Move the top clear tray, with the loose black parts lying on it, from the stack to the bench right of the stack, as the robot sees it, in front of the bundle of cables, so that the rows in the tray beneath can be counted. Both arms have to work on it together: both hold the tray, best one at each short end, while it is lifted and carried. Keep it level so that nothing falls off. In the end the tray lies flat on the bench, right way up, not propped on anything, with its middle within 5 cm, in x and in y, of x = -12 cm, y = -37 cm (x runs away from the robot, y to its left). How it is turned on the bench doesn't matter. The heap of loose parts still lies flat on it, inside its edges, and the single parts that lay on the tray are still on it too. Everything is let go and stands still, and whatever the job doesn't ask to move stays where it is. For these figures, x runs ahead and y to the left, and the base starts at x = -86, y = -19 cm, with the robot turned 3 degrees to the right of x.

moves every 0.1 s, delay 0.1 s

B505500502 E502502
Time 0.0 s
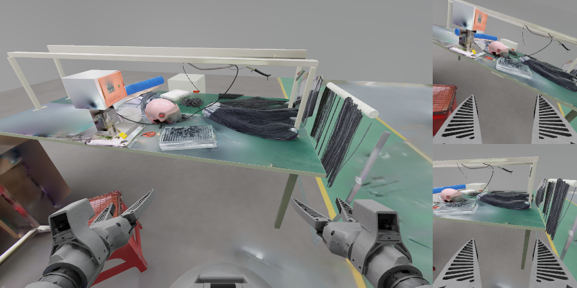C533 R572607336501536593600500498119e548565174 L440607338499535594594469512119e456566175 E500533

B510501504
B515501506
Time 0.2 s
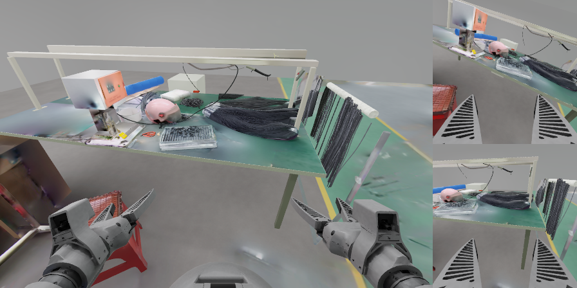C533 R572607336501536593600500498119e549565174 L440607338499535594594469512119e456566175 E500533

B519501506
B520502507
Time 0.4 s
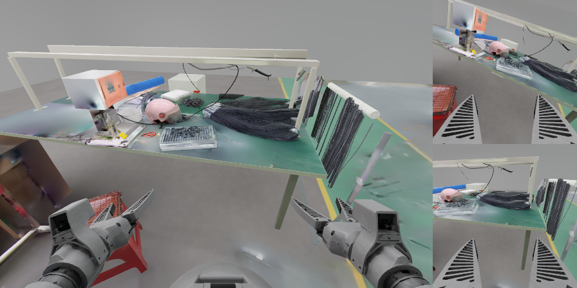C533 R572607336501536593600500498119e548565174 L440607338499535594594469512119e456566175 E500533

B521502507
B521502507
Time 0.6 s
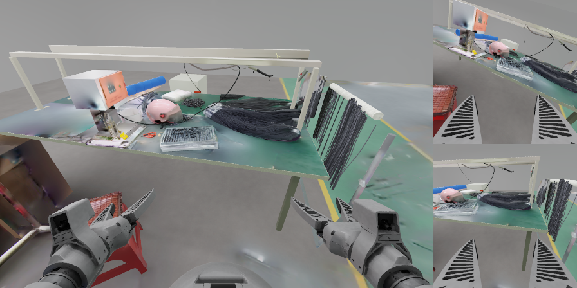C533 R572607336501536593600500498119e548565174 L440607338499535594594469512119e456566175 E500533

B521503507
B522503508
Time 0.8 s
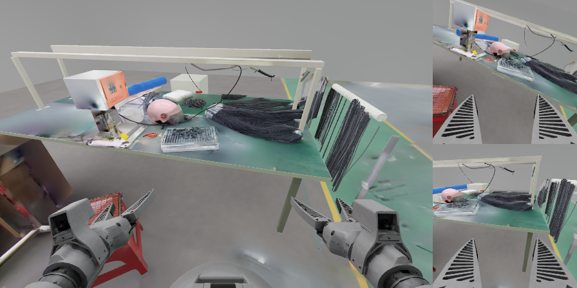C533 R572607336501536593600500498119e548565174 L440607338499535594594469512119e456566175 E500533

B522503508
B522503508
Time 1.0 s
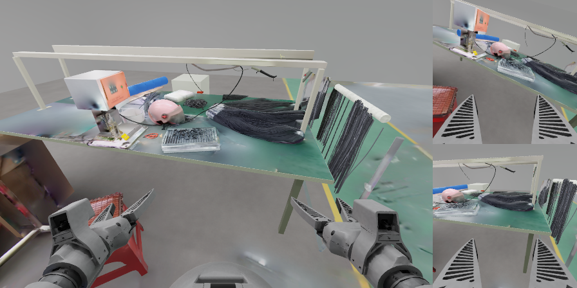C533 R572607336501536593600500498119e548565174 L440607338499535594594469512119e456566175 E500533

B522503507
B521502507
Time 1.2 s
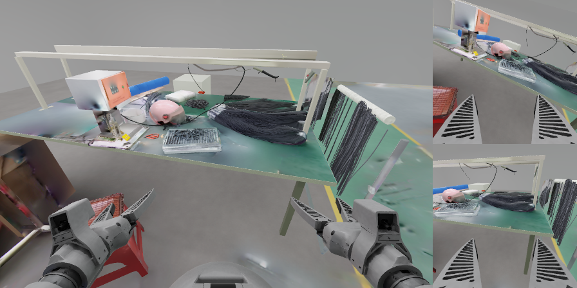C533 R572607336501536593600500498119e548565174 L440607338499535594594469512119e456566175 E500533

B521502507
B521502508
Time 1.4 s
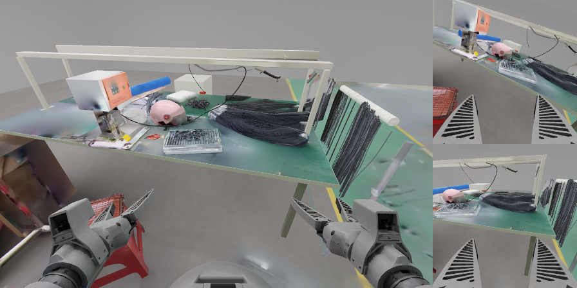C533 R572607336501536593600500498119e548565174 L440607338499535594594469512119e456566175 E500533

B521503508
B521503508
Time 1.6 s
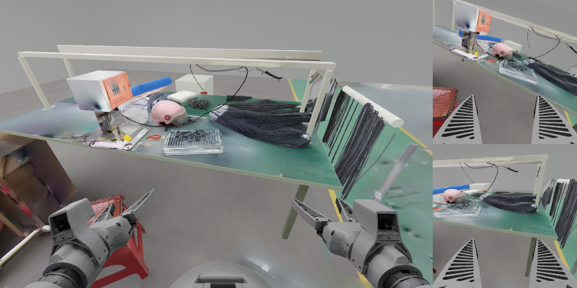C533 R572607336501536593600500498119e548565174 L440607338499535594594469512119e456566175 E500533

B522503507
B522503507
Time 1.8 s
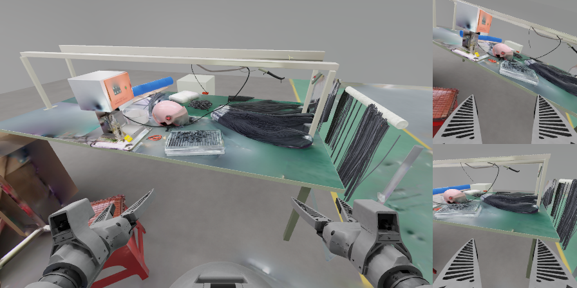C533 R572607336501536593600500498119e548565174 L440607338499535594594469512119e456566175 E500533

B522503507
B522503507
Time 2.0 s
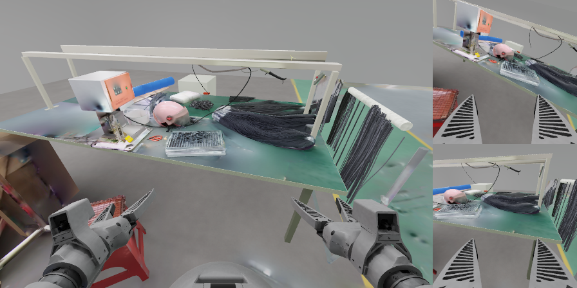C533 R572607336501536593600500498119e548565174 L440607338499535594594469512119e456566175 E500533

B521503508
B521502508
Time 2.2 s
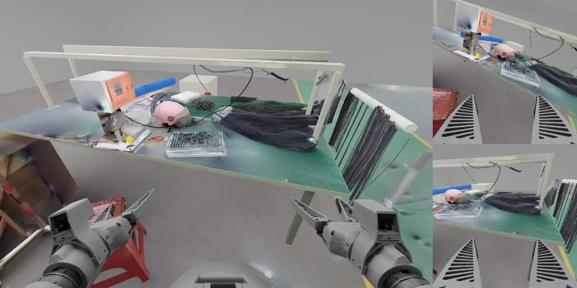C533 R572607336501536593600500498119e549565174 L440607338499535594594469512119e456566175 E500533

B521502508
B521502507
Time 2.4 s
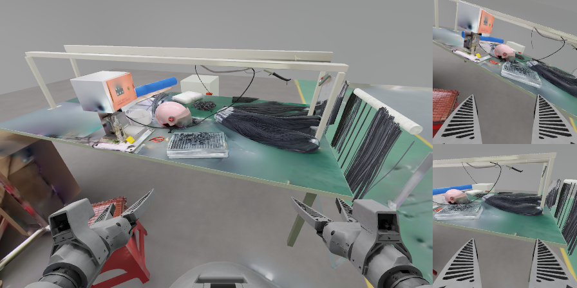C533 R572607336501536593600500498119e548565174 L440607338499535594594469512119e456566175 E500533

B522503507
B522503507
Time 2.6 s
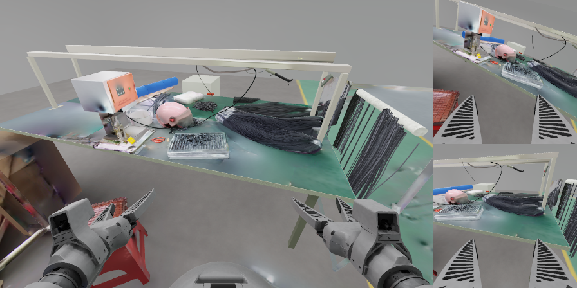C533 R572607336501536593600500498119e548565174 L440607338499535594594469512119e456566175 E500533

B522503507
B522503508
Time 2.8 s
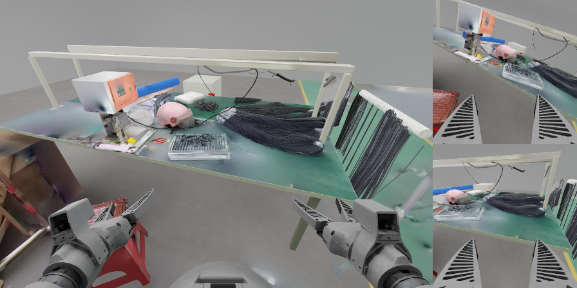C533 R572607336501536593600500498119e548565174 L440607338499535594594469512119e456566175 E500533

B522503508
B521502508
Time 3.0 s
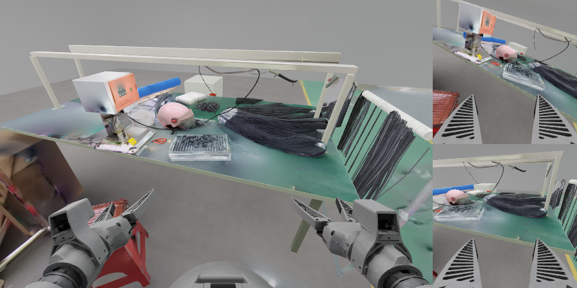C533 R572607336501536593600500498119e548565174 L440607338499535594594469512119e456566175 E500533

B521502507
B521502507
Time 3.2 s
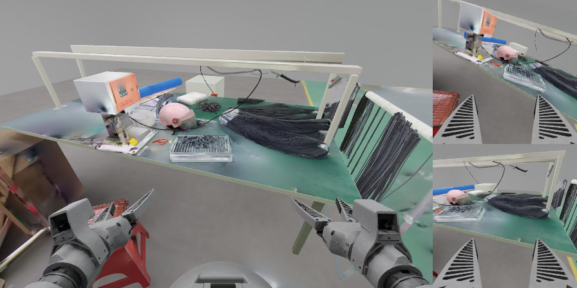C533 R572607336501536593600500498119e548565174 L440607338499535594594469512119e456566175 E500533

B521503507
B522503507
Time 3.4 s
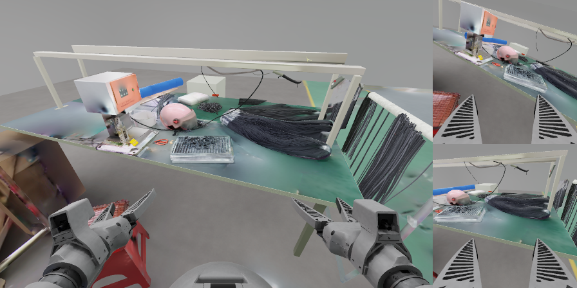C533 R572607336501536593600500498119e548565174 L440607338499535594594469512119e456566175 E500533

B522503508
B522503508
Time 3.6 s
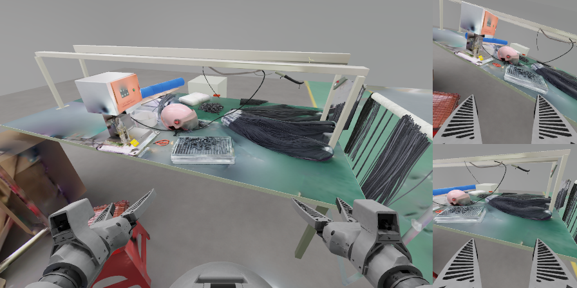C533 R572607336501536593600500498119e549565174 L440607338499535594594469512119e456566175 E500533

B522502508
B522502507
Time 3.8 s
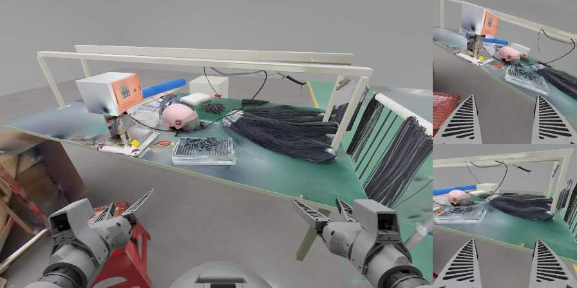C533 R572607336501536593600500498119e548565174 L440607338499535594594469512119e456566175 E500533

B521502507
B521503507
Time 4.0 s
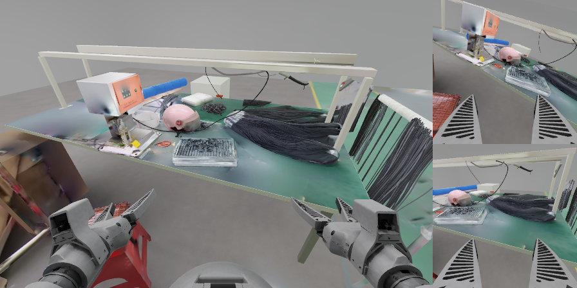C533 R572607336501536593600500498119e548565174 L440607338499535594594469512119e456566175 E500533

B521503508
B521503508
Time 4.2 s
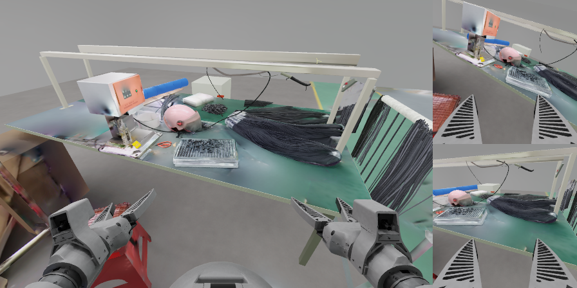C533 R572607336501536593600500498119e549565174 L440607338499535594594469512119e456566175 E500533

B522503508
B522502507
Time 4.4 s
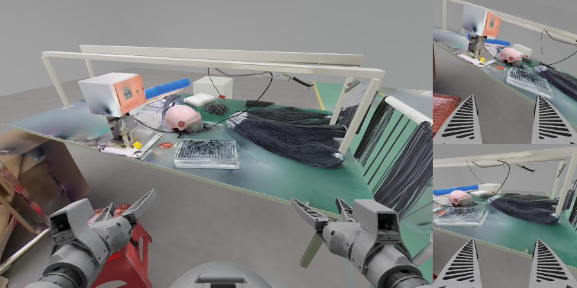C533 R572607336501536593600500498119e548565174 L440607338499535594594469512119e456566175 E500533

B522502507
B522502507
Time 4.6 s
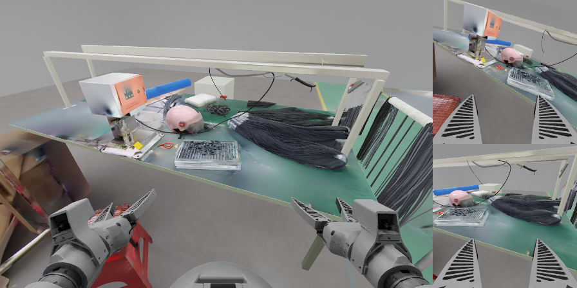C533 R572607336501536593600500498119e548565174 L440607338499535594594469512119e456566175 E500533

B522502507
B522503508
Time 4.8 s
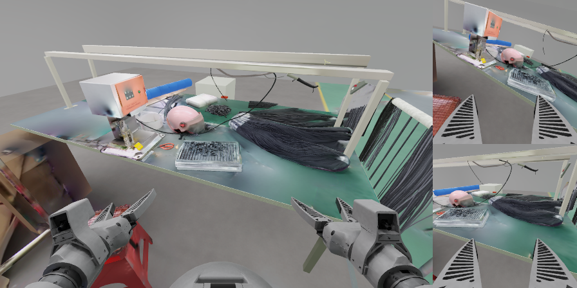C533 R572607336501536593600500498119e548565174 L440607338499535594594469512119e456566175 E500533

B521503508
B521503508
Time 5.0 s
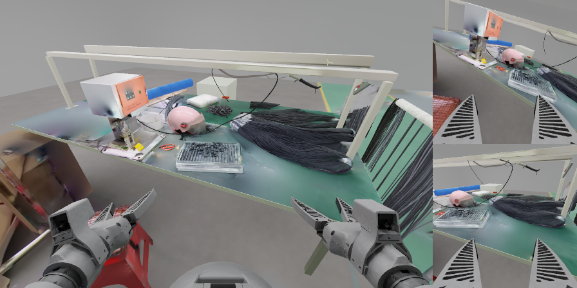C533 R572607336501536593600500498119e548565174 L440607338499535594594469512119e456566175 E500533

B521503507
B521502507
